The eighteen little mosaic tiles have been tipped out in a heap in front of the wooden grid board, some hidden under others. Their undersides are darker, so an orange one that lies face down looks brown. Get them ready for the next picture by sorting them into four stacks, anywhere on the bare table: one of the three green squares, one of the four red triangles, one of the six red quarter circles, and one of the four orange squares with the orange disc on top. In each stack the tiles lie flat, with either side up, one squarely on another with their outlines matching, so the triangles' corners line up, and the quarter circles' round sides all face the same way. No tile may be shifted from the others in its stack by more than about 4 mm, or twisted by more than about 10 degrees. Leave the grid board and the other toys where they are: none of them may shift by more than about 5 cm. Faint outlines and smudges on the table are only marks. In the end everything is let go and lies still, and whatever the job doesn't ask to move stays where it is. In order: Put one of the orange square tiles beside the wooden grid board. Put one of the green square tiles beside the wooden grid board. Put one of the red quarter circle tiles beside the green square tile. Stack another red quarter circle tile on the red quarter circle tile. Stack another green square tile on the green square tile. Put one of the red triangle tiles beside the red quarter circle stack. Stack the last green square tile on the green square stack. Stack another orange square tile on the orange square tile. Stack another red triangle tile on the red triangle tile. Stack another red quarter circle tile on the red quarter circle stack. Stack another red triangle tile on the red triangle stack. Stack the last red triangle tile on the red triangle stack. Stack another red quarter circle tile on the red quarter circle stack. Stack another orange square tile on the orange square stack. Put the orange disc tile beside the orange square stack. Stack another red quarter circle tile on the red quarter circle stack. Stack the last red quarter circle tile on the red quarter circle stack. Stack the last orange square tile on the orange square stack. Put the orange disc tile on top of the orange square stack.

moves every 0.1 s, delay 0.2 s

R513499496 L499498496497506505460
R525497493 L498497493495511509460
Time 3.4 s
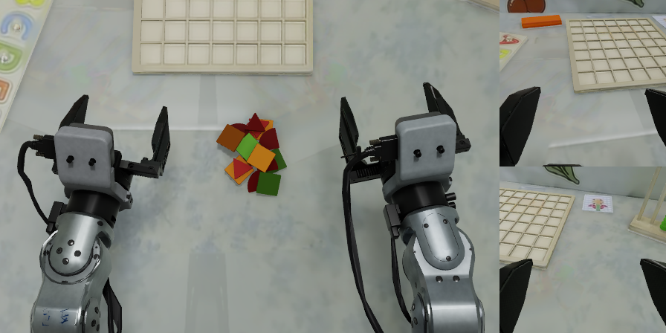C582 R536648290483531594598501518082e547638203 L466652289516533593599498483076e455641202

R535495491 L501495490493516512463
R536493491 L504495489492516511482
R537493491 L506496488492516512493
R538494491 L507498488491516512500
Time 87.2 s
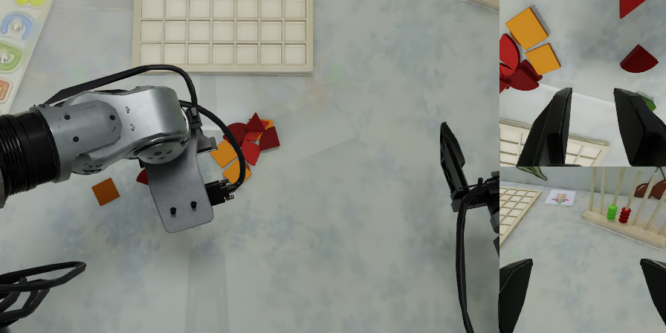C582 R561645283483531594598501517082e556634197 L486662276500600501407501463032e446593259

L520499493500484499500
L518499494500485499500e511511504
L517499493499486498500e510511504
L513497496500490498500
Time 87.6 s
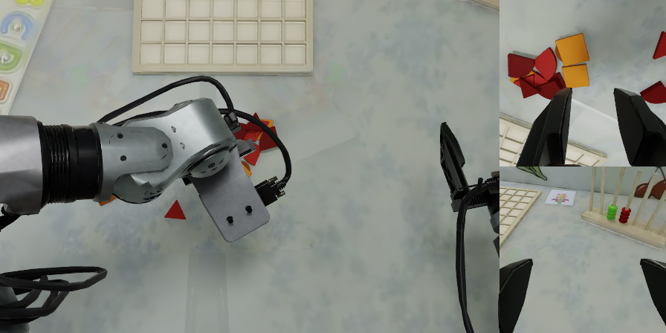C582 R561645283483531594598501517082e556634197 L492662274500600501415501448032e451594261

L511497497500488499500
L511499496499485499500
L509499496499486499500
L506501499500491498500
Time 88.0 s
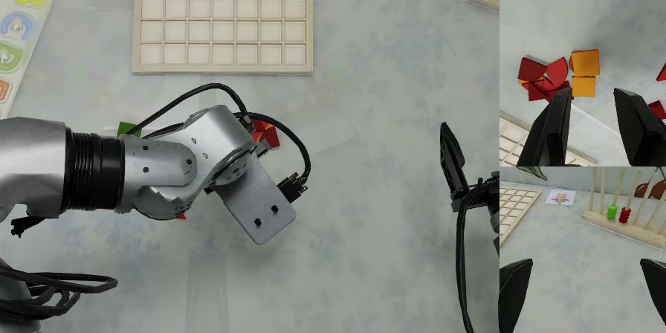C582 R561645283483531594598501517082e556634197 L495662272500600501424500436032e453597262

L504504500500497498500
L505507500
L504505501
L503503501
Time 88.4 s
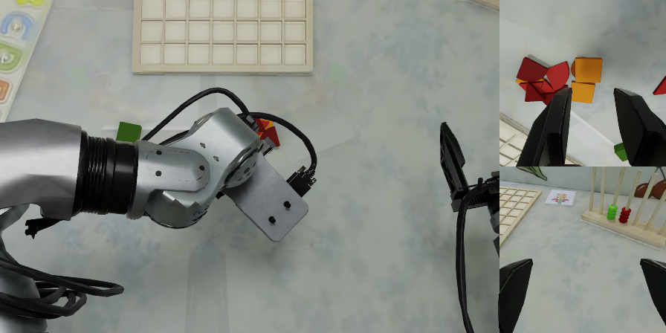C582 R561645283483531594598501517082e556634197 L496663272501600500429501430032e455599262

L502501501
L502500500
L502500500
L502500500
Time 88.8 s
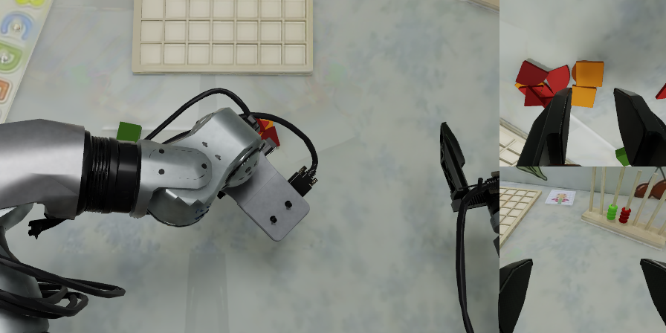C582 R561645283483531594598501517082e556634197 L496664272501600500429501430032e455599262

L502500501
L502499501
L502499500
hold
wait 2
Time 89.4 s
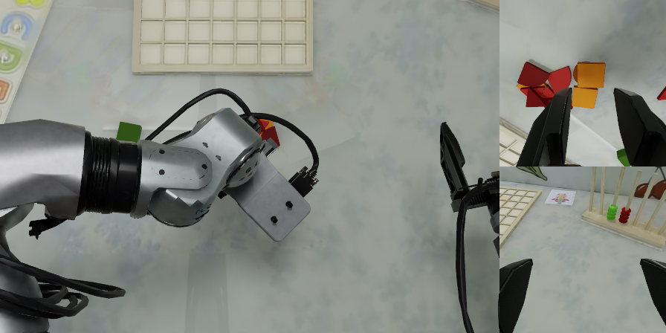C582 R561645283483531594598501517082e556634197 L497663272502600500429501430032e456600262

hold
L500506501499500501500
L501510501
L500512501498500501500
L499511501
L499510501
L499509500
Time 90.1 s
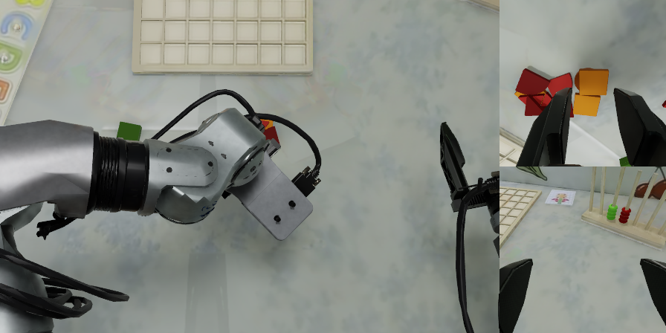C582 R561645283483531594598501517082e556634197 L497667272501600498429500430032e457602262

L498507500
L499506500
L499506500
L499505500
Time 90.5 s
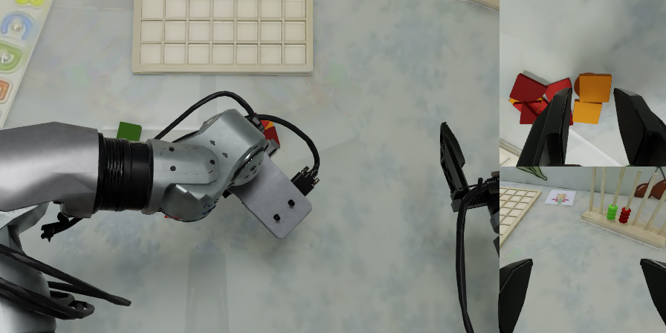C582 R561645283483531594598501517082e556634197 L497669272501600498429500430032e457603262

L498503500
hold
hold
hold
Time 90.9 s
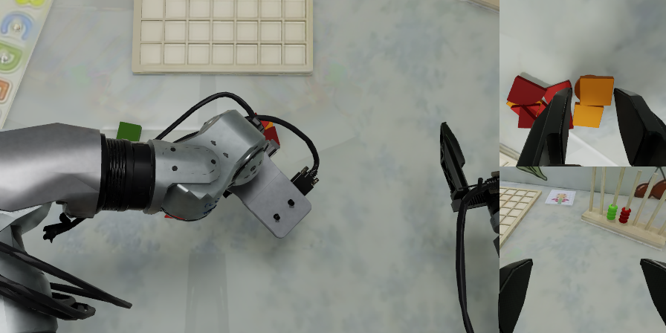C582 R561645283483531594598501517082e556634197 L497670272501600499429500430032e457604262

hold
hold
hold
L499500500500500501483
L499500500500500501483
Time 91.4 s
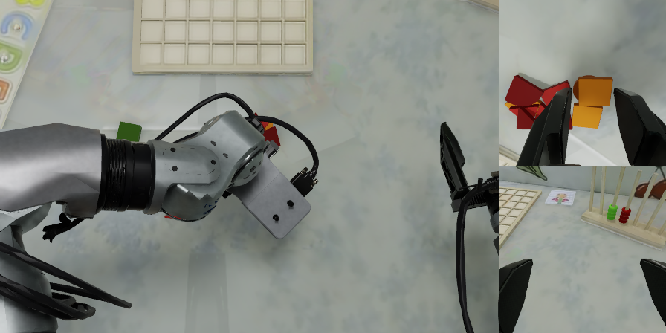C582 R561645283483531594598501517082e556634197 L497670272501600498429499430029e457604262

L499500500500500501491
L499500500500500500492
L500500500500500500492
L500500500500500500492
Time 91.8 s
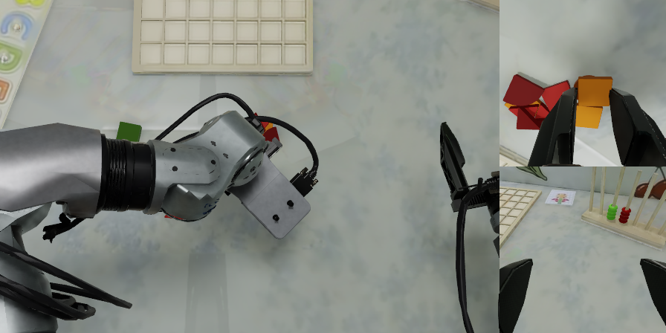C582 R561645283483531594598501517082e556634197 L497670272501600499429499430024e457603262

L499492501
L500484500
L493484498499503500490
L487488495498507500490
L474493493498510500490
L466495491499511501490
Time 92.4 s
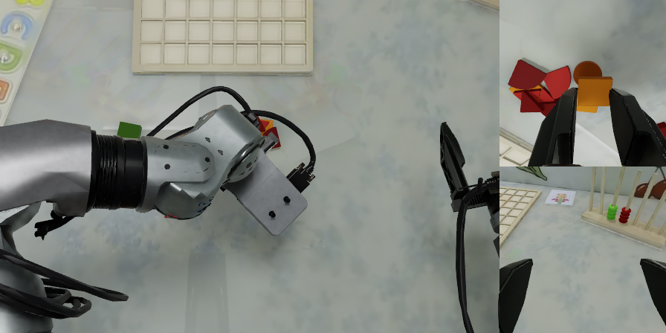C582 R561645283483531594598501517082e556634197 L494666273500600499428499431024e454600262

L468496491499509501490
L470497490499510500490
L467498490499509500490
L462499490499509500490
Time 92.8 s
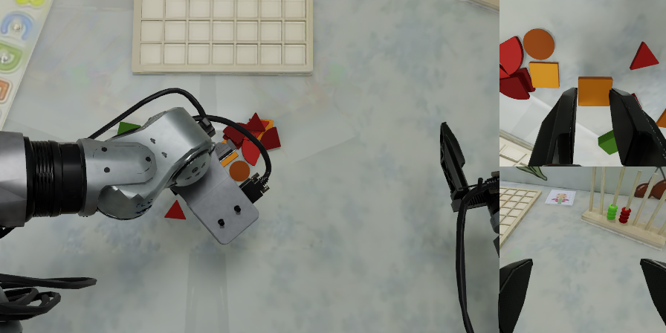C582 R561645283483531594598501517082e556634197 L480665271497600498421496438024e443596257

L477499491499508499490
L479500492499508499490
L479500493499508500490
L474499494499506500490
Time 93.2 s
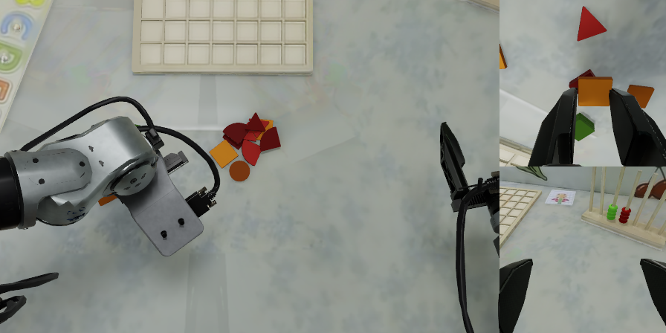C582 R561645283483531594598501517082e556634197 L469665268497600497417496444024e435593251

L480500494499506500490
L488500496499504500490
L490500497499505500490
L490500497499505500490
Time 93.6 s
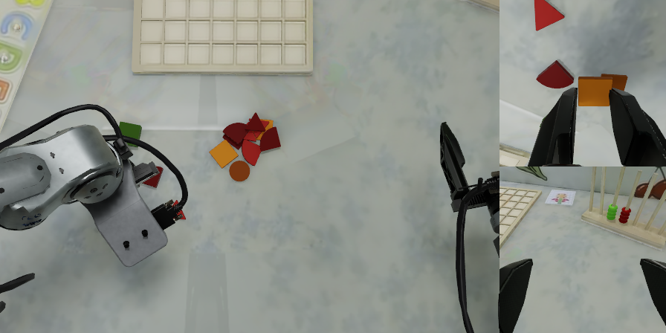C582 R561645283483531594598501517082e556634197 L463664267496600496414495449024e431591247

L489500497499505500490
L491500497499505500490
L494500498500504500490
L497503499
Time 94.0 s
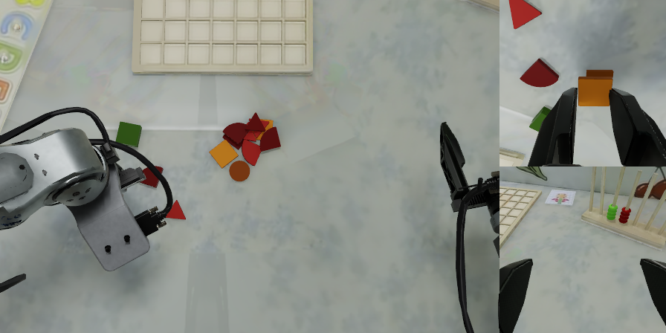C582 R561645283483531594598501517082e556634197 L460664266495600496411494454024e430591245

L499506500
L500509501
L500507499
L500504499
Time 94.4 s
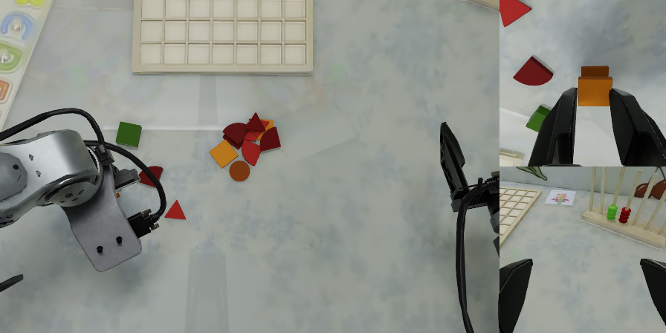C582 R561645283483531594598501517082e556634197 L459666267495600497410494456024e430591245

L500502498
L499502498
L500502497
L500502497
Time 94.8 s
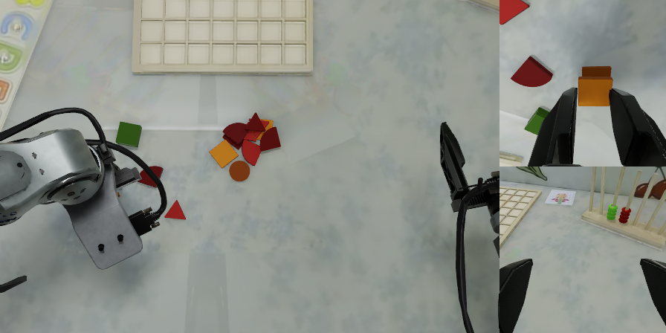C582 R561645283483531594598501517082e556634197 L459666267495600497410494456024e430591246

L500501498
hold
hold
L499503499500499499490
